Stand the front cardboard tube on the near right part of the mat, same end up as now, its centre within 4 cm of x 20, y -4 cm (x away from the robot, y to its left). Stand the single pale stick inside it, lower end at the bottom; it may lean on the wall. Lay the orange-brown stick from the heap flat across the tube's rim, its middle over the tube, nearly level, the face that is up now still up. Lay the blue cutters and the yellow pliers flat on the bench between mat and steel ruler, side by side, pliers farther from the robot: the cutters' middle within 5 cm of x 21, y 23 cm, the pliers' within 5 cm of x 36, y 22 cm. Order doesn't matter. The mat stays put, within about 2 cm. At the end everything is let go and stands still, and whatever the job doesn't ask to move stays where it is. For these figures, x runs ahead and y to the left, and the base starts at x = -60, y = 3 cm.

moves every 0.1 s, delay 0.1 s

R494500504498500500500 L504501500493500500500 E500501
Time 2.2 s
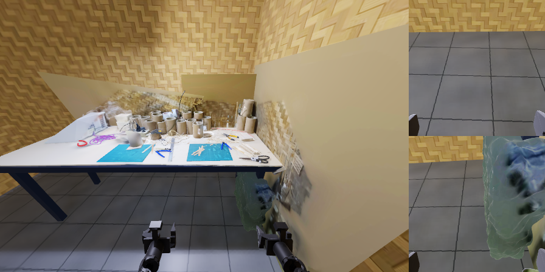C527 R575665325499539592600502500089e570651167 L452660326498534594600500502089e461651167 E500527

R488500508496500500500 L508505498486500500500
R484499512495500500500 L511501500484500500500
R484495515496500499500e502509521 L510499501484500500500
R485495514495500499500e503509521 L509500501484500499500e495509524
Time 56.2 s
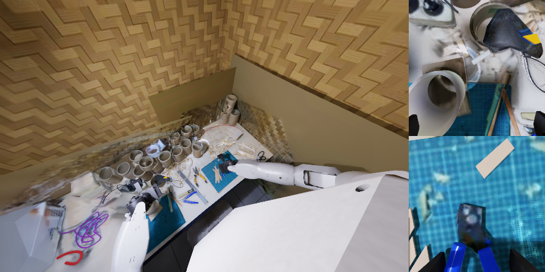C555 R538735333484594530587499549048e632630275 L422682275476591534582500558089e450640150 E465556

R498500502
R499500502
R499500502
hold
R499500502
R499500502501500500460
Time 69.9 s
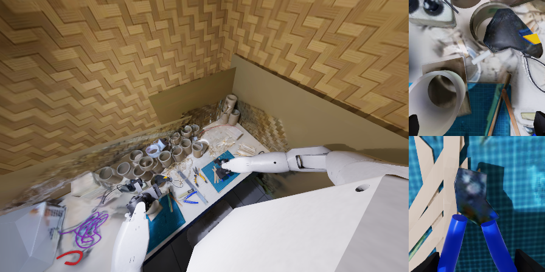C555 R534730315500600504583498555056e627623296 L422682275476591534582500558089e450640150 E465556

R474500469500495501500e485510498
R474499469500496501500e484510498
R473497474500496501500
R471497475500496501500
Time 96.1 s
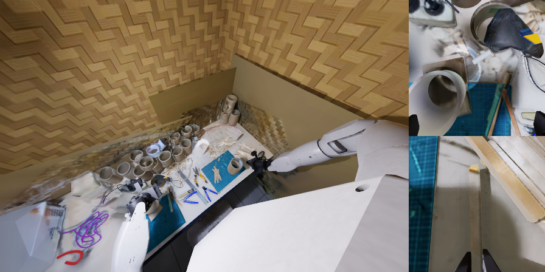C555 R591733343450575543579520558009e650589306 L422682275476591534582500558089e450640150 E465556

hold
R499480498499500496500
R498461495499500492500
R498448496498499491500
R499446503500500491500
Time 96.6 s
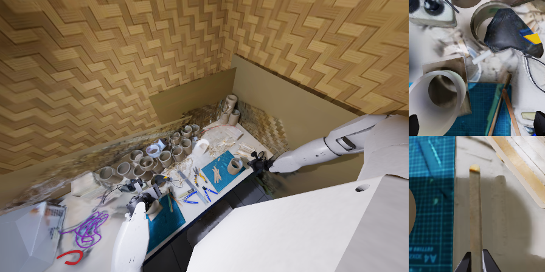C555 R590725338455580540580516558009e654581307 L422682275476591534582500558089e450640150 E465556

R499446504500500491500
R497448499499499491500
R494450494499499491500
R492451493499500491500
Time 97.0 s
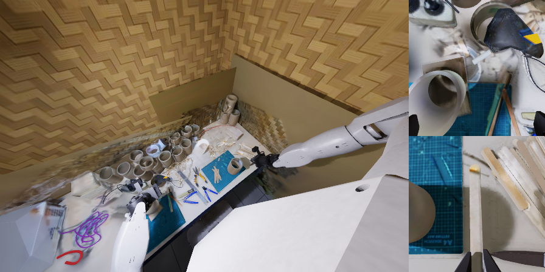C555 R590706337467586539581505558009e659564307 L422682275476591534582500558089e450640150 E465556

R482455482494500491500
R474459473489500491500
R470469473489500493500
R470479477491500495500
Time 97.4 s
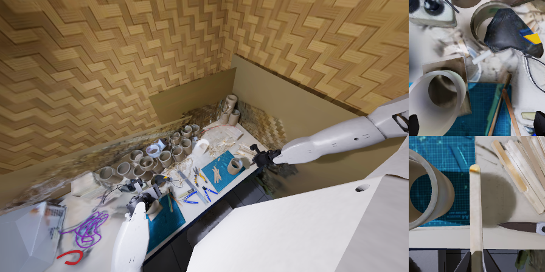C555 R584689329480593530582498558009e662554306 L422682275476591534582500558089e450640150 E465556

R472484478491500495500
R473492483488500493500
R472498491485499491500
R471504500485499491500
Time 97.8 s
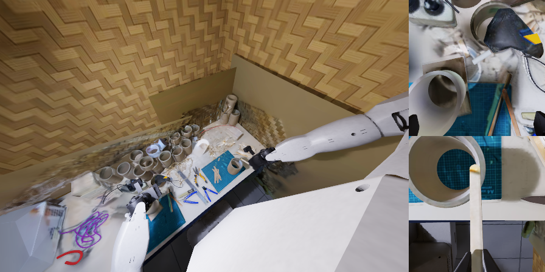C555 R576685320492599514582498557009e660558308 L422682275476591534582500558089e450640150 E465556

R471508503485500491500
R475515505485500491500
R478518507487499493500e477542510
R483515508491499495500e481534506
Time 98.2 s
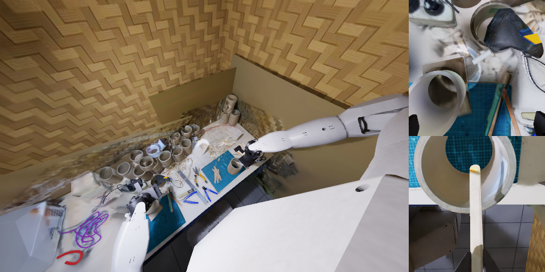C555 R568689321506600493582499557009e652571314 L422682275476591534582500558089e450640150 E465556

R491516502491500495500e483527505
R498518496491500495500
R494512501494500497500
R491506507497500498500
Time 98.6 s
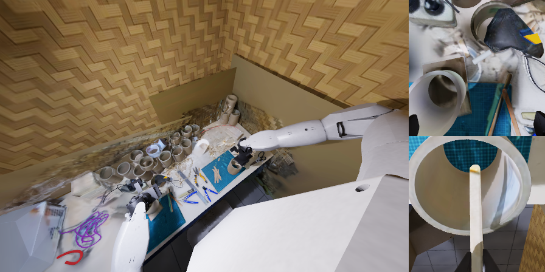C555 R566696322514597482582499558009e646581316 L422682275476591534582500558089e450640150 E465556

R491504507497500498500
R493505505497500498500e487502511
R494505504497500499500e487499513
R492503508497500499500e486499513
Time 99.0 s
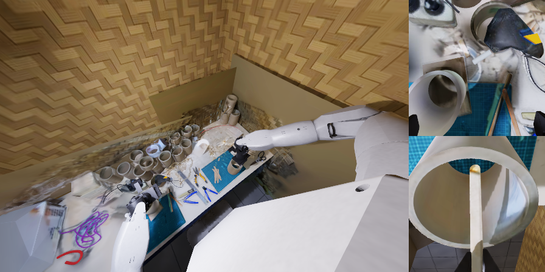C555 R566698323518596477581498558009e642585318 L422682275476591534582500558089e450640150 E465556

R490499512
R489497511
R495498503
R497499499
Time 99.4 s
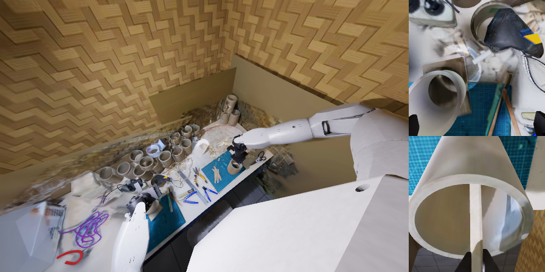C555 R564699326518595476582498557009e640584320 L422682275476591534582500558089e450640150 E465556

R498499498
R497499499
R498499499
hold
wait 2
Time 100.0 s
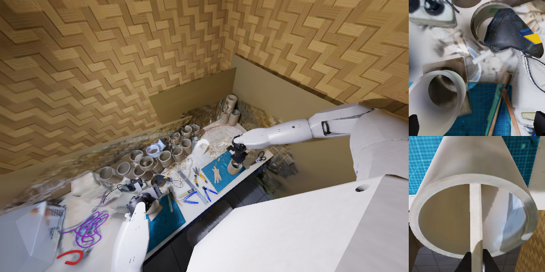C555 R563699326518595476582499558009e639585321 L422682275476591534582500558089e450640150 E465556

hold
R500510500498500499500
R499518499497500498500
R498520499
R498511497e489500508
R500509498498500499500e490496510
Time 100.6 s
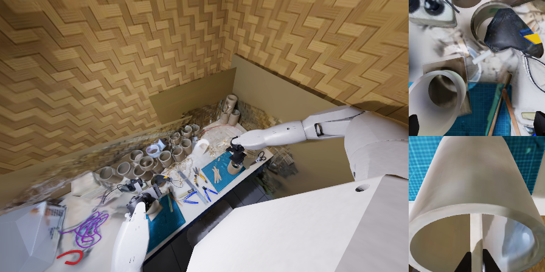C555 R563705325520594473582499557009e636588321 L422682275476591534582500558089e450640150 E465556

R499507505
R492504513
R493505506500500500500
R499507500
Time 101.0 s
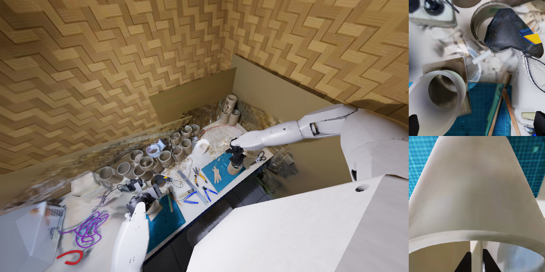C555 R563708325521594471582500557009e633588323 L422682275476591534582500558089e450640150 E465556

R500508499
R500507500
R501506500499500499500e494500504
R501503500499500499506e495498504
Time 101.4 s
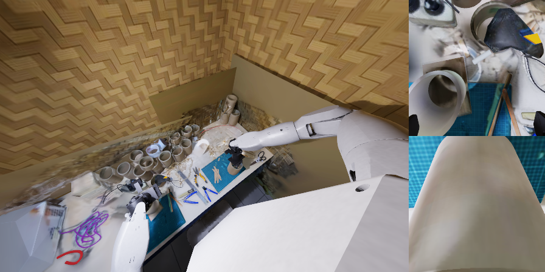C555 R563711325522593470582499558009e631590324 L422682275476591534582500558089e450640150 E465556

R498499503500500500506
R494496506
R497498504
hold
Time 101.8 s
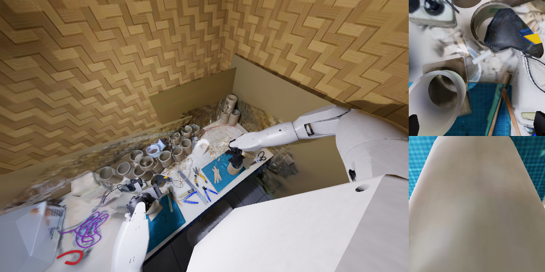C555 R563712324522593470582499558013e630590325 L422682275476591534582500558089e450640150 E465556

hold
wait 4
R497478505507500504500
R494458509513500509500
R499454513514496511500
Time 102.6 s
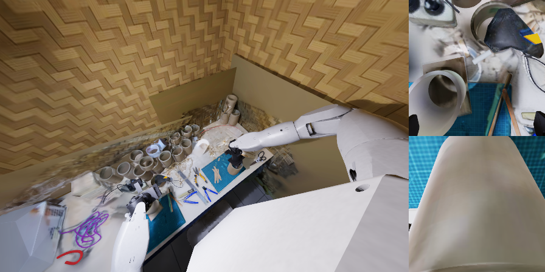C555 R560708324519595474581500558013e632588324 L422682275476591534582500558089e450640150 E465555

R509463521514493509500
R519480525509490506500
R522491526504488506500
R521497524503491503500
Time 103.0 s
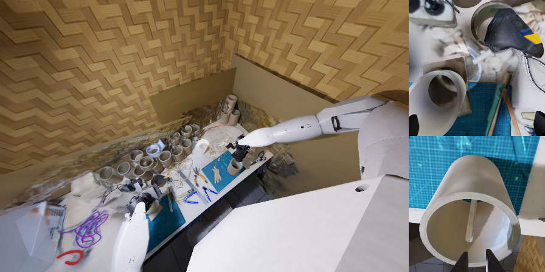C555 R562696332506599490573502568013e643577321 L422682275476591534582500558089e450640150 E465555

R522498525502492503500
R523499527502489504500
R524500527503490503500
R526500529504491502500
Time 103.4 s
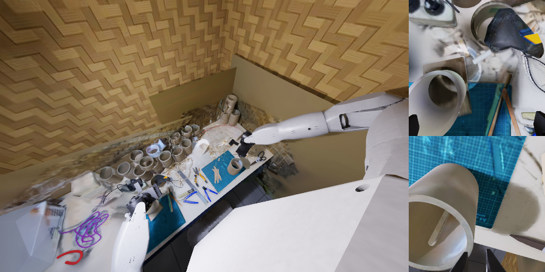C555 R568696341501600493561505579013e647572319 L422682275476591534582500558089e450640150 E465555

R525500529503489504500
R522499526503490504500
R523504528504489504500
R522510528503486505500
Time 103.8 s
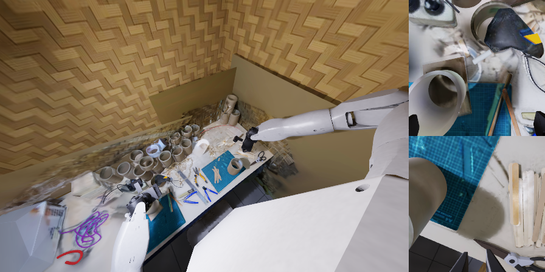C555 R576696352495600496546506588013e650569317 L422682275476591534582500558089e450640150 E465555

R516508519502492503500
R511516512500498500500
R506526508498500499500
R505532508498499499500e487525504
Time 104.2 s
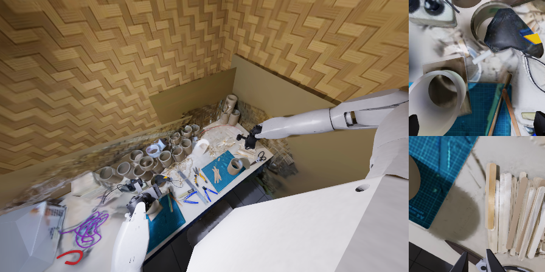C555 R583701359493600497538506592013e649569317 L422682275476591534582500558089e450640150 E465555

R502535503498499499505e487528502
R504542496496499499505e485531501
R509546493496499497500e483531502
R504532488496499498500
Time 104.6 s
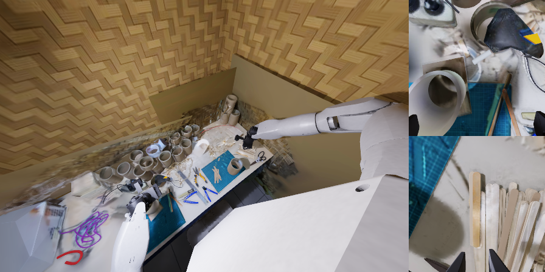C555 R584713364494600495538507592018e644578319 L422682275476591534582500558089e450640150 E465555

R498520493
R498517501
R502516504500500499500
R502514500
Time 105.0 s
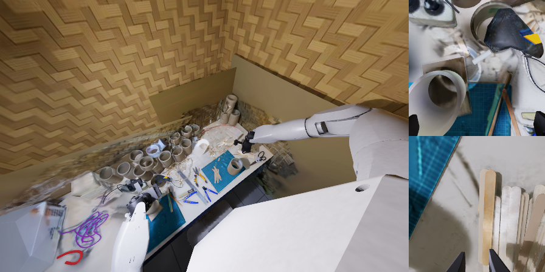C555 R584723361495600492537510592018e640585320 L422682275476591534582500558089e450640150 E465555

R500512498
R501510496
R501509496499500500500
R502509498
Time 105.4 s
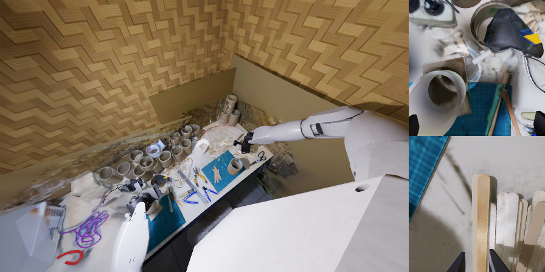C555 R584727362495600491537510592018e637588320 L422682275476591534582500558089e450640150 E465555

R502509499499500499500
R501508497
R501505498
R501502498
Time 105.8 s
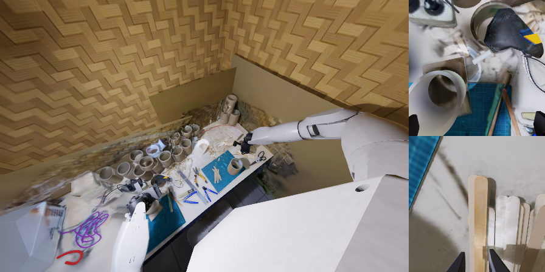C555 R584729362496599490537510592018e636590321 L422682275476591534582500558089e450640150 E465555

R503501498
R503500498
R502500498
R503501499
R502500499
hold
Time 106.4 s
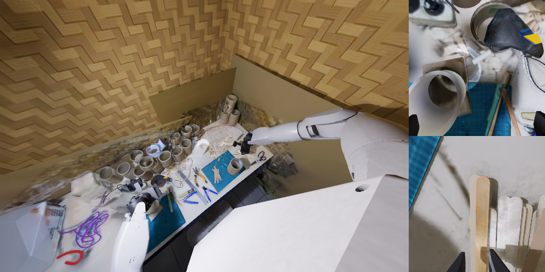C555 R584730361496599490537510592018e635591320 L422682275476591534582500558089e450640150 E465555

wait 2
R500503500
R499506501
R500505501
R497506499
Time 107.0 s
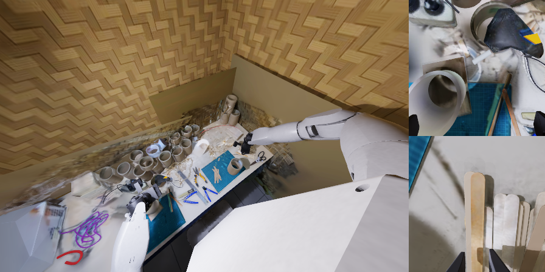C555 R585731362497600491538510592018e635591320 L422682275476591534582500558089e450640150 E465555

R497506499
R497505499
R498504499
R498504500
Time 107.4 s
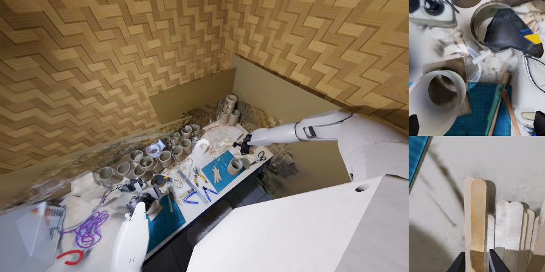C555 R585733362496599490537510592018e634593320 L422682275476591534582500558089e450640150 E465555

R499504500
R498505499
R498505498
R498505499
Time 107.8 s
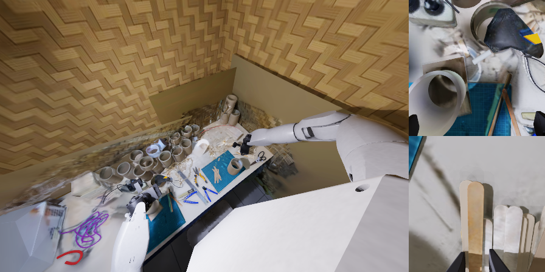C555 R585735362496599490538510592018e633594321 L422682275476591534582500558089e450640150 E465555

R500500500
hold
hold
hold
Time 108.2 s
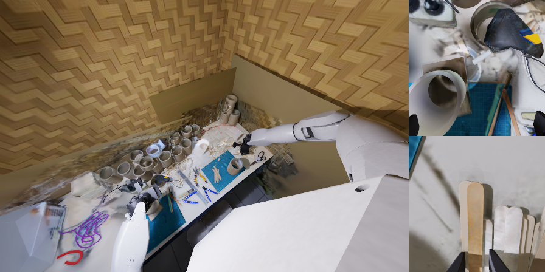C555 R585735362496599490538511592018e633594321 L422682275476591534582500558089e450640150 E465555

hold
hold
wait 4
R500500500500500500493
R500500500500500500493
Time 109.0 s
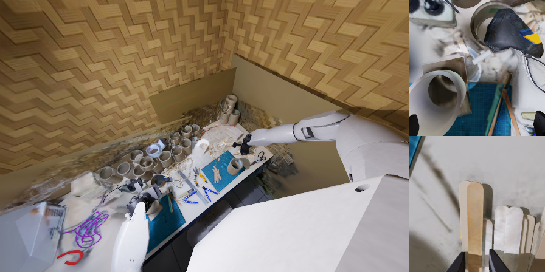C555 R585735362496599490537511592017e633594321 L422682275476591534582500558089e450640150 E465555

R499500500500501500493
hold
hold
hold
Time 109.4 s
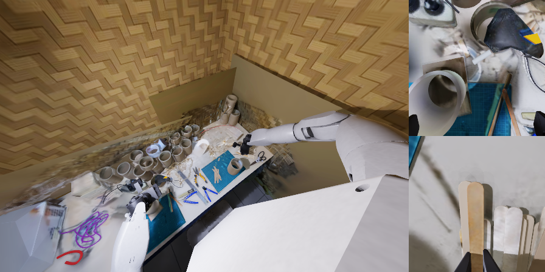C555 R585735362496599490537510592009e633594321 L422682275476591534582500558089e450640150 E465555

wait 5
R500498499
R500495499
R500493500
R501492500
R501493501
R502495502
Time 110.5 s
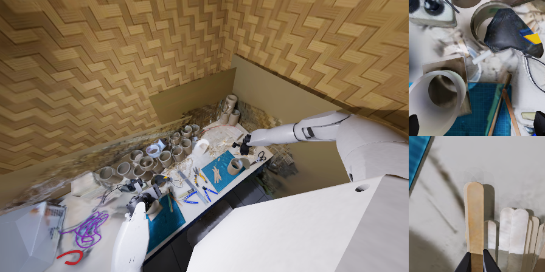C555 R584734362497600491537510592009e633594320 L422682275476591534582500558089e450640150 E465555

R501496502
R500496501
R501497501
R501498501
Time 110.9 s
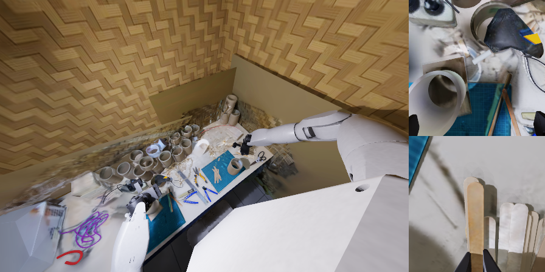C555 R585734361497599490537510592009e634593320 L422682275476591534582500558089e450640150 E465555

hold
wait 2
R499480500
R499462499
R500451503
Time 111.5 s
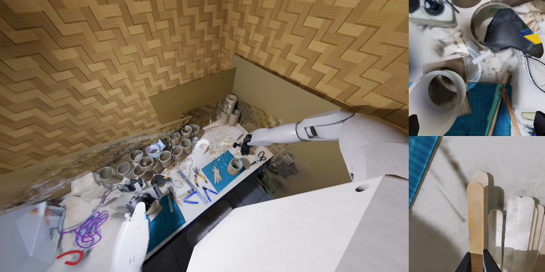C555 R584730359497599489537512592009e636590320 L422682275476591534582500558089e450640150 E465555

R502449508
R502451505
R500452502
R496453497
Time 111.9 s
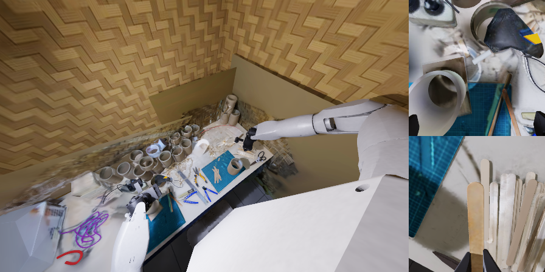C555 R584711360497599489538511592009e644578319 L422682275476591534582500558089e450640150 E465555

R494454494
R488468484
R483482476
R485492477
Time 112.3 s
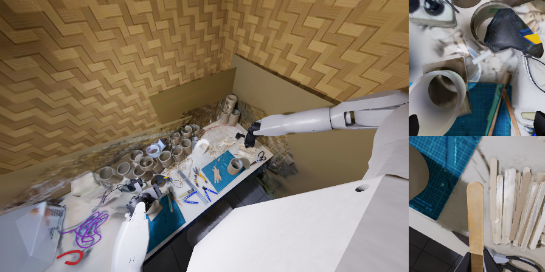C555 R581695358497600491539509592009e650569317 L422682275476591534582500558089e450640150 E465555

R480497473
R481500471
R483502474
R479502470
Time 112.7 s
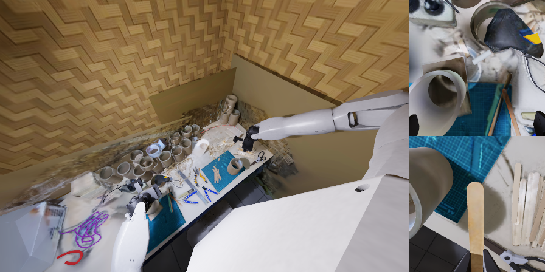C555 R575694348497600491539509592009e650569316 L422682275476591534582500558089e450640150 E465555

R477502469
R481501473
R482502474
R484502478
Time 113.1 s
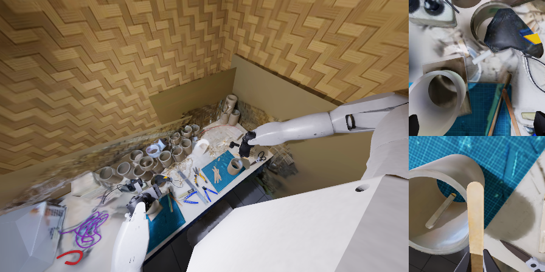C555 R567694338496600491538510592009e649572317 L422682275476591534582500558089e450640150 E465555

R486502479
R487501481
R490501487
R494505492
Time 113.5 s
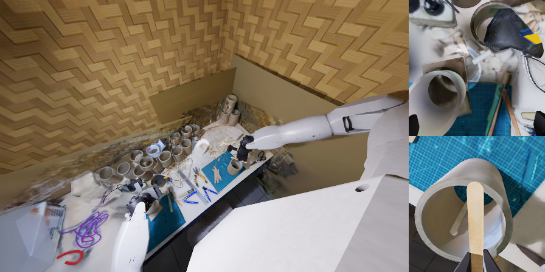C555 R563695331496600491538510592009e648574317 L422682275476591534582500558089e450640150 E465555

R496508495
R497509495
R496508496
R497508496
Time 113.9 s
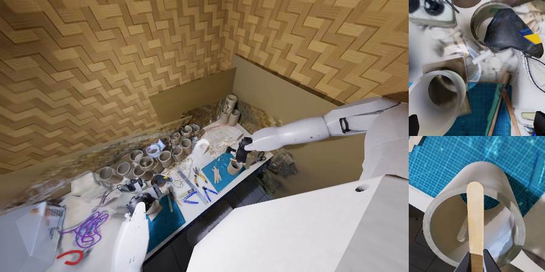C555 R561697330496599491538510592009e647576318 L422682275476591534582500558089e450640150 E465555

R497509495
R498508496e495501505
R498504497e496499504
R495499502
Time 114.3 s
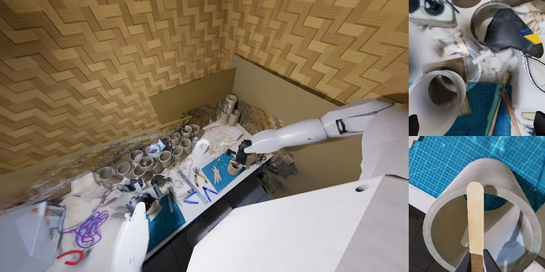C555 R562701326498599489538511592009e646577318 L422682275476591534582500558089e450640150 E465555

R492495508
R495498504
hold
hold
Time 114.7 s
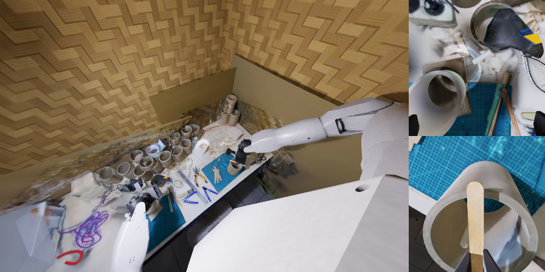C555 R561700328497599490538510592009e645577318 L422682275476591534582500558089e450640150 E465555

hold
hold
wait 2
R500502501
R500504501
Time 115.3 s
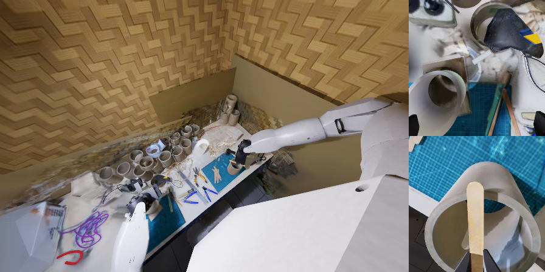C555 R561700328496599490538511592009e645577319 L422682275476591534582500558089e450640150 E465555

R500505501
R500506500
R500504500
hold
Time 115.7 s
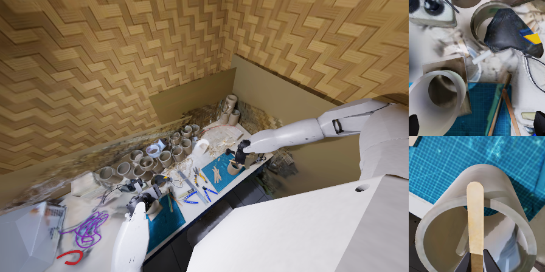C555 R561702329496600491538510592009e644578319 L422682275476591534582500558089e450640150 E465555

hold
hold
hold
R501499500499499500513
R501499499499499500513
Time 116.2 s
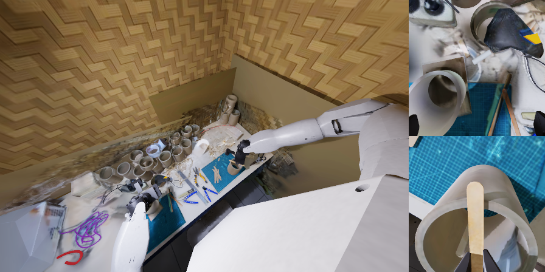C555 R560702329496599490538510592011e644578319 L422682275476591534582500558089e450640150 E465555

R501499500500500500508
hold
hold
hold
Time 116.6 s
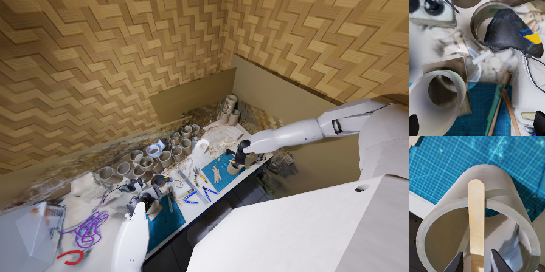C555 R560702329496599490537511592021e645578319 L422682275476591534582500558089e450640150 E465555

R500479497502500501520
R500460495505500501520
R503453487511501503530
R506457488517502504521
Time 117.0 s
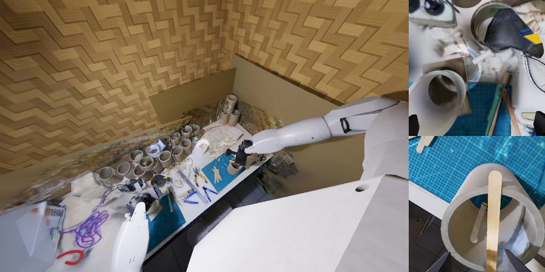C555 R559693327495600496537506593044e648574317 L422682275476591534582500558089e450640150 E465555

R506476487509501502511
R506494488
R503501499
hold
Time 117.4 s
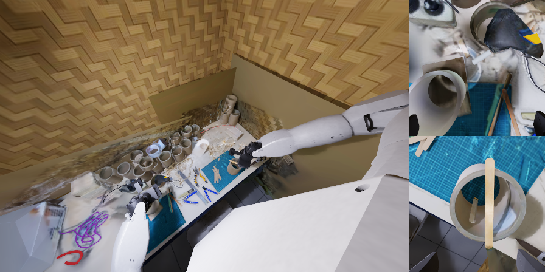C555 R561685324492599508538496592059e653567314 L422682275476591534582500558089e450640150 E465555

hold
hold
hold
hold
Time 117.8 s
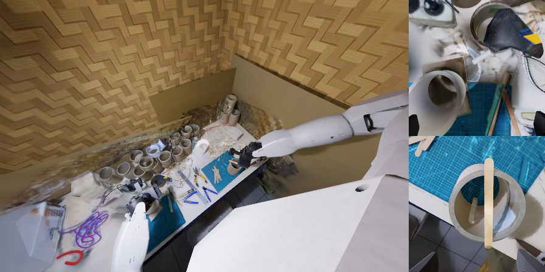C555 R561685324492599508538496592059e653567314 L422682275476591534582500558089e450640150 E465555

hold
hold
hold
hold
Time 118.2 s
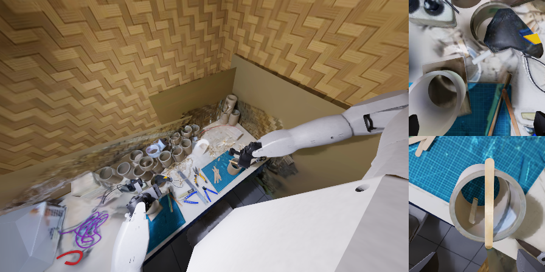C555 R561685324492599508538496592059e653567314 L422682275476591534582500558089e450640150 E465555

hold
hold
hold
hold
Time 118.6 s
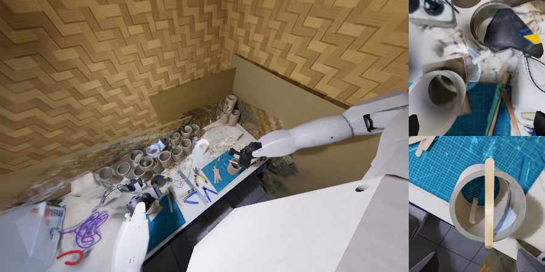C555 R561685324492599508538496592059e653567314 L422682275476591534582500558089e450640150 E465555

done
